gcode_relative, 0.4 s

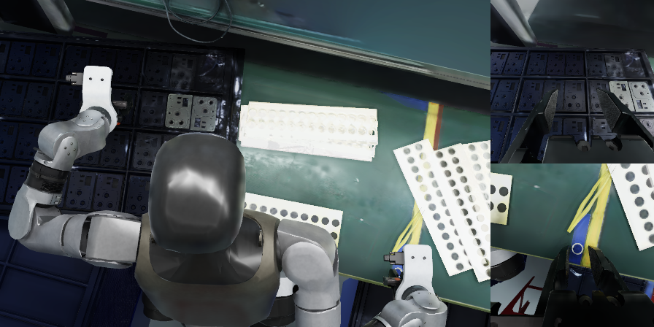R 2 -343 20, 50 0 -86, 0 -100 -1, 27. L 314 215 99, 71 -3 -70, -4 -100 0, 57. Camera -133 -55 1151, 29 1 -96, 4 -100 0

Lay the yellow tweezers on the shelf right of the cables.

T1 G91 G1 X1.9 Y-0.9 Z17.8 A-0.2 B0.0 C-0.9 S27.1
